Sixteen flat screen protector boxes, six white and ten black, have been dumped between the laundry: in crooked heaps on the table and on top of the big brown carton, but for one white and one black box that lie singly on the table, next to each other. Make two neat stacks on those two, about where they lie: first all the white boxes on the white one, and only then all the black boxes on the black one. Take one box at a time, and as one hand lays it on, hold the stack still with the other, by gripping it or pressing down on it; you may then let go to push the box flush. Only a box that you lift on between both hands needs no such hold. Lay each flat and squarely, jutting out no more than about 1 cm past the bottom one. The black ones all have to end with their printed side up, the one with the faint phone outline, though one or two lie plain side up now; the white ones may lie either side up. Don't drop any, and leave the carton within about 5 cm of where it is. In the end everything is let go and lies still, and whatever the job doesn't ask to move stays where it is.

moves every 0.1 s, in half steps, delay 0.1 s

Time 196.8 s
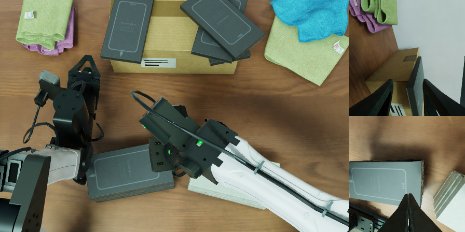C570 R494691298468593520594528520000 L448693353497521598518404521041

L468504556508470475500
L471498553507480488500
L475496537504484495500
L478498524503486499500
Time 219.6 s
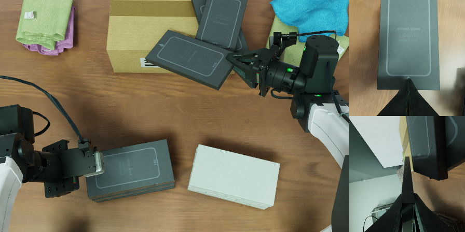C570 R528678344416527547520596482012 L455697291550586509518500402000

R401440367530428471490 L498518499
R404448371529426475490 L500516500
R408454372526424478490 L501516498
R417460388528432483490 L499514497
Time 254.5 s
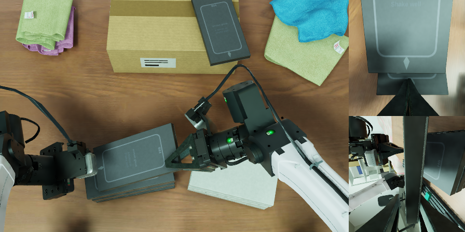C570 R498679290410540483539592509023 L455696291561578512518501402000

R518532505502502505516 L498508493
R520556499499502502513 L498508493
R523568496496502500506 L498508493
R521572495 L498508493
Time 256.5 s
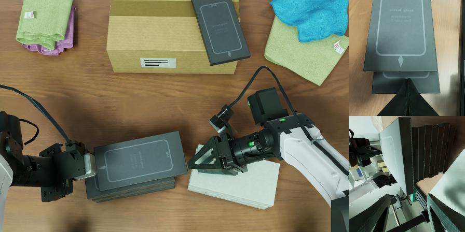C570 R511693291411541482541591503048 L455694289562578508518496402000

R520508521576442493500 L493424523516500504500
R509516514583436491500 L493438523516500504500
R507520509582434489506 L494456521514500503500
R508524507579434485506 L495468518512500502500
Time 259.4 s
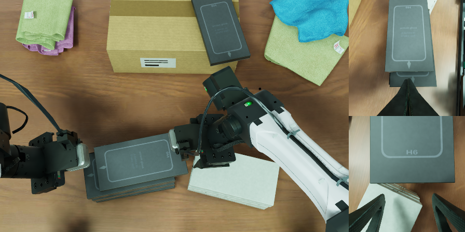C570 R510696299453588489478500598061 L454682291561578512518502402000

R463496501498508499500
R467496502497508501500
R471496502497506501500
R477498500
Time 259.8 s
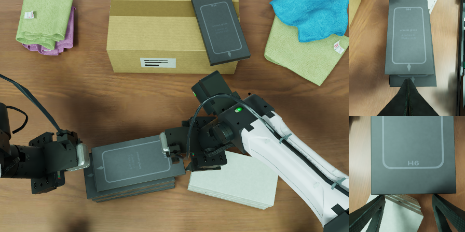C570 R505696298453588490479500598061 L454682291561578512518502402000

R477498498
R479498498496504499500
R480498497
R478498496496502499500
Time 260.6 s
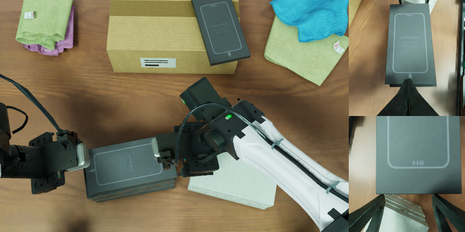C570 R502696295454588489479501598061 L454682291561578512518502402000

R489498506
R489498506
R490498509
R493498506
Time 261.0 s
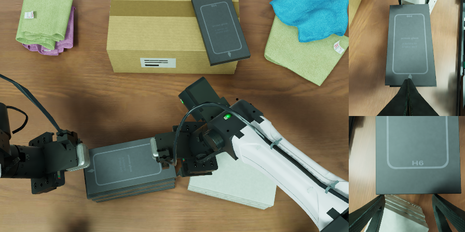C570 R501696296454588489479501598061 L454682291561578512518502402000

R497500503
hold
hold
R515488506 L503494499496500509500
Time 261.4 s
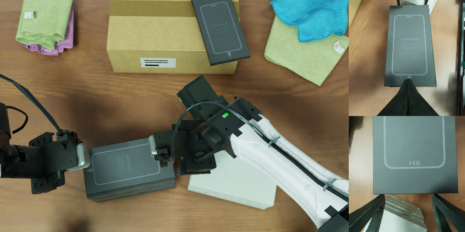C570 R500696296454588489480501598061 L454682291561578512518502402000

R531478508501502503500 L507488498495502518500
R539466511503504503500 L506486496492502525500
R542454512503506503500 L504488495488498525500
R536456523503526508500 L498498495488496519500
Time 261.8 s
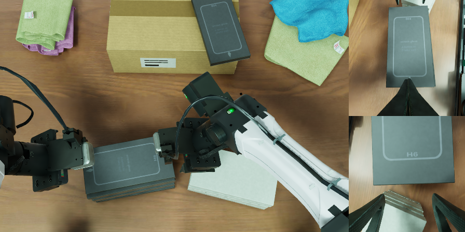C570 R504695297455589489483503598061 L455680292556582511515503401000

R530468533503546510500 L494504498492494514500
R526478544499576515495 L493506497495496509500
R525488546489596517495 L497504497495498507500
R528494549482610525493 L497504497
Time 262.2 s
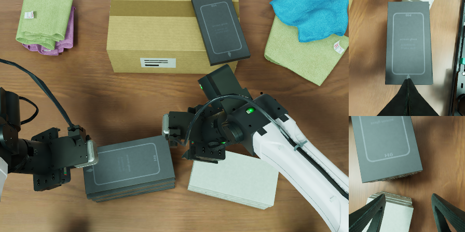C570 R505688304447585505505497600058 L455679291552585510518500402000

R529500552478616530500 L498504499
R528506545475616537495
R522510543473614541500
R526512542472612549495
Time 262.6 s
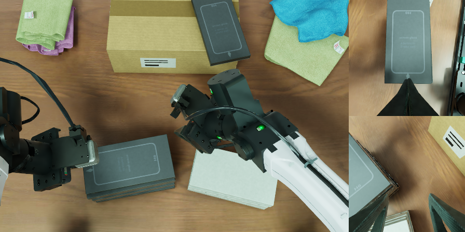C570 R505686314441574533554506584051 L455680291550586509518500402000

R533512547473610554500
R538518545472606560495
R538522545475604563500
R539524543477600570495
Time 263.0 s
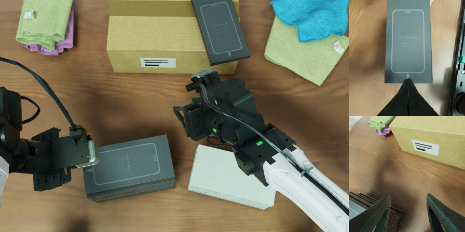C570 R506685324443558558582534547045 L455680291549587509518500402000

R542526542480596574500
R544536543480592578500
R543542544483588582500
R543550544486582587500
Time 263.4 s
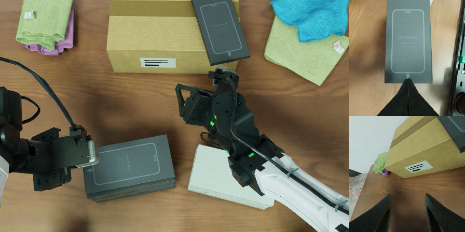C570 R507683333452536580571569511042 L455680291549587509518500402000

R545558543487578589500
R544552547492570587500
R540540552497562585500
R546538554495548558500
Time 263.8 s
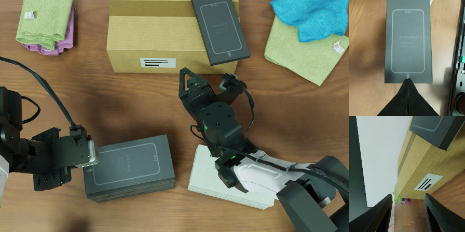C570 R508687342469516594531595494042 L455680291549587508518499402000

R546530559494536538500
R538514551497524520500
R535508548499518508500
R531506531499514502500
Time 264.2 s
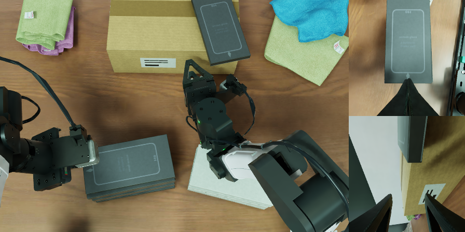C570 R510692350479514597509599488042 L455680291549587508518499402000

R528506517498510499500
R527508508497510497500
R527508508497510497500
R527506508498510495500
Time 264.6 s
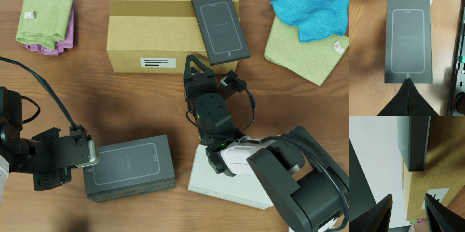C570 R510692352480513597507599488042 L455680291549587508518499402000

R527506508498508495500
R522506504500508496500
R514502503
R506502500
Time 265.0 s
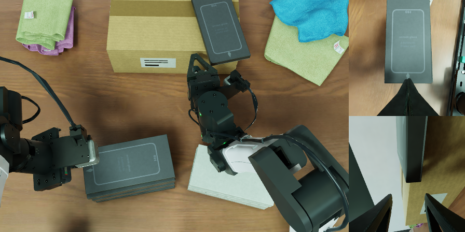C570 R513692353484514598507599487042 L455680291549587508518499402000

R503502499
hold
hold
hold
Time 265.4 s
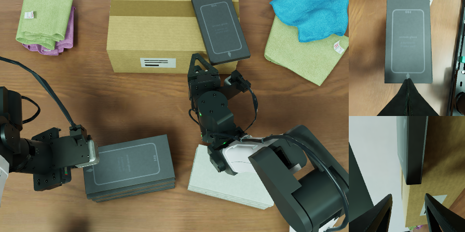C570 R514692353485514598508599487042 L455680291549587508518499402000

hold
hold
hold
R523502507499504502500
R545502517499510502500
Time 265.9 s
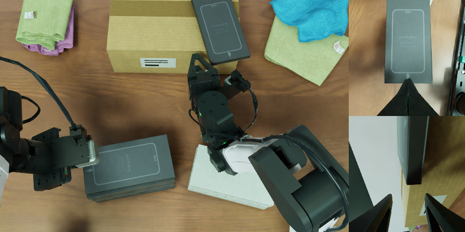C570 R514692353485514598508599487042 L455680291549587508518499402000

R557504520499512502500
R551502518499512502500
R538504513499508502500
R529504509497506501500
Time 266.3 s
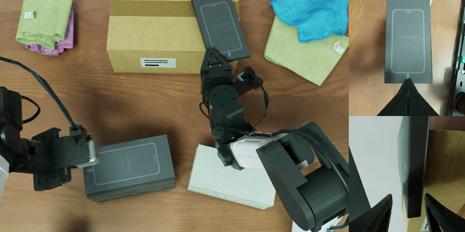C570 R523692357492514599507599487042 L455680291549587508518499402000

R516504504
R506502500
hold
hold
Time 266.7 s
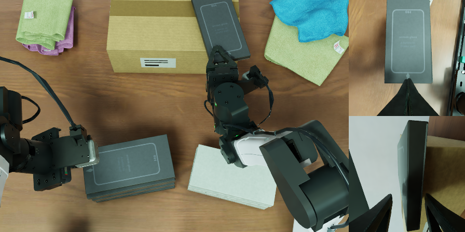C570 R526693358495514599507599486042 L455680291549586508518499402000

R497486492501498503474
R497472486501498503474
R493450495505498504487
R490428503509498505500
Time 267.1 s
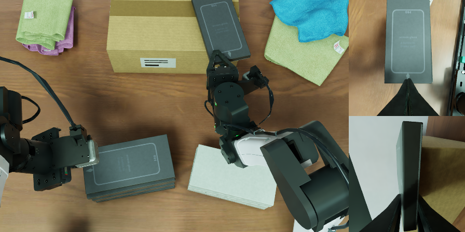C570 R526692357495515599508599485017 L455680291550586508518499402000

R490432505509498505483
R489436506509498505483
R493456502503498503487
R494460500505498504488
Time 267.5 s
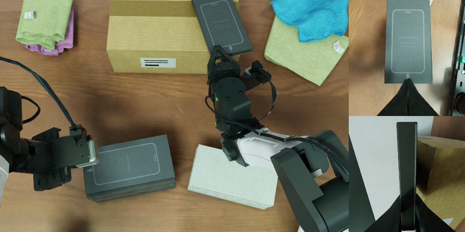C570 R526687358495515599508599485013 L455680291550586508518499402000

R494448498507498503488
R494438498509498504490
R493420495511494504490
R494406493516490504490
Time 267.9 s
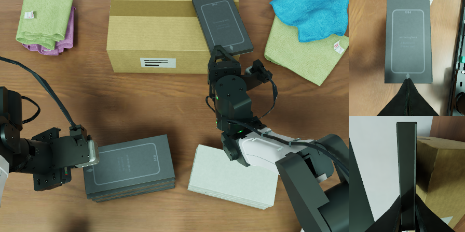C570 R526686357495517598509598483012 L455680291550586508518499402000

R488416465511472498490
R480442436503454493490
R466456410499432487490
R451458400499416485490
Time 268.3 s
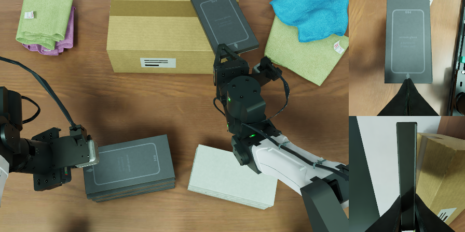C570 R527678351485517597513598485012 L455680291550586508518499402000

R439446391505404487490 L501530496
R431440383511398489490 L502560494498500499500
R429440372514394491490 L502570488
R430444364516392493490 L501560485494500500500
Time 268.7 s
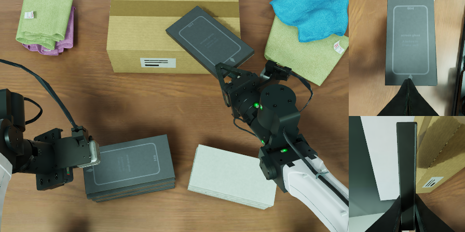C570 R524673337450523584525596489012 L455685292550586509518501402000

R434450354517392496490 L502542490
R438454350518392498490 L502534490
R443462349518396505490 L502528490
R447464353520402510490 L499528491
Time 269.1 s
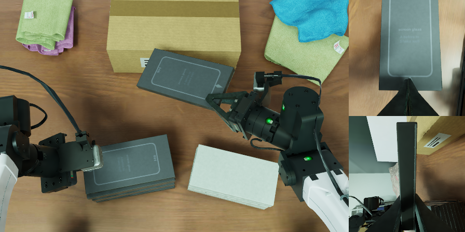C570 R517672315416528546531595500012 L455690292550586509518501402000

R448484364512418513490 L500526489
R448504375506434513490 L500526489
R452510398501450509490 L500524489
R456520408493458506490 L499522491496500499500
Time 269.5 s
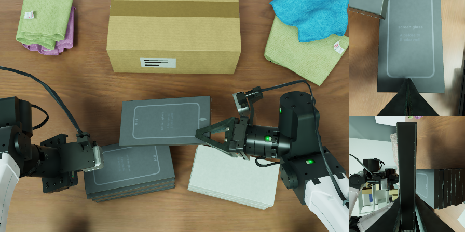C570 R511674301405526520528596508012 L455691292550586509518500402000

R464508432498468506490 L499520491
R469506443498474506490 L499516491
R478502457496480505490 L500516489
R485498466498484506490 L500514489
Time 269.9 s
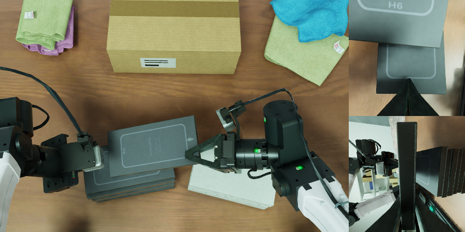C570 R507677293404526508527596509012 L455692292550586509518500402000

R490494475498488506490 L500514489
R490494475498488506490 L499512491
R490494475498488506490 L499510491
R490494475498488506490 L498510493
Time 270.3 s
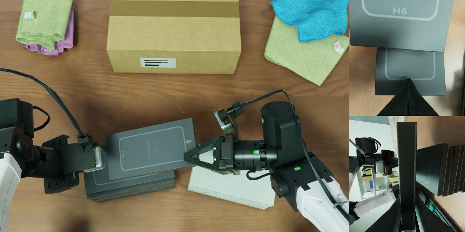C570 R506677292404526506526596509012 L456693292551586509518500402000

R493496480498490506490 L498508493
R497496486500494504490 L498508493
R498496493 L498508493
R499496497 L497508492
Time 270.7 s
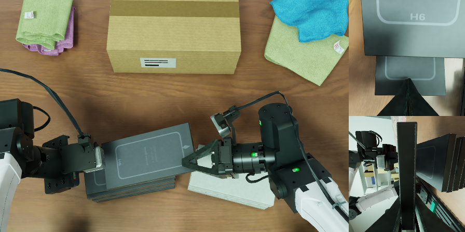C570 R505677290403524501524597508012 L456693292551586509518500402000

R500496500 L497508492
L498508493
L497508492
L497508492
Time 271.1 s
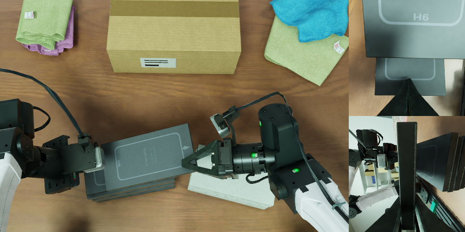C570 R505677289403523501523597509012 L456693292551585509517500402000

L497506492
L497506492
L497508492
R486502508499504497490 L496508494
R472506513500506496490 L497508492
R474516511496504494490 L497508492
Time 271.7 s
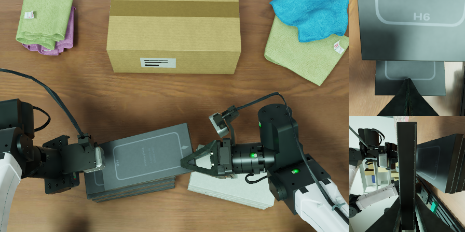C570 R504676289403522501522597513012 L456693292551585509517500402000

R487530510490504492490 L497506492
R493532512490504492490 L496508494
R493528512494504493490 L496508494
R491528512496502494490 L497506492
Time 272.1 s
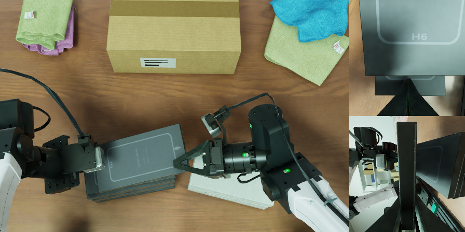C570 R501678289403524499523597511012 L456693292551585509517500402000

R494530510494502493490 L497506492
R496526509496502494514 L496508494
R498516510500504496509 L496508494
R505520510503506499512 L496506494
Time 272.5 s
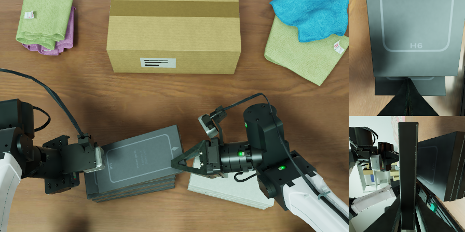C570 R500680290403524498524597509018 L456693292551585509517500402000

R513530511503506499505 L497508492
R513546510499506497513 L496508494
R511554511497506497510 L497508492
R512564507493506495512 L497506492
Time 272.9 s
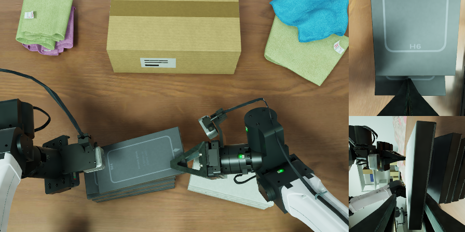C570 R500683290403523499523597513033 L456693292551585509517500402000

R516574504486506492509 L496508494
R514556503488504493505 L496506494
R510532506493504495500 L496506494
R508500514503502499500 L496508494
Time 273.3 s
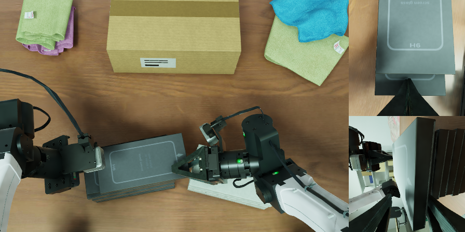C570 R501692289403525499525597508043 L456693292551585509517500402000

R509488521504502500500 L496508494
R521486523506502500500 L496506494
R530478529510502502500 L496506494
R539476526512502502500 L495496502502498501500
